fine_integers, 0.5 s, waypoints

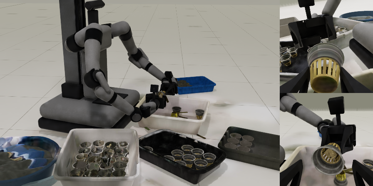R 377 11 246, -9 99 12, 100 9 0, 67. L 380 100 231, -20 -98 -6, -97 20 -12, 41. Camera 890 -1644 893, -33 88 -34, 94 35 0
37698,1069,24552,-10560,-11636,-11923,6677,38041,10007,23064,10267,-14201,11227,4074

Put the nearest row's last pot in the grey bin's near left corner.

39788,-8213,20957,-13301,-15728,-8879,6722,39929,12157,22086,8134,-20811,8869,0
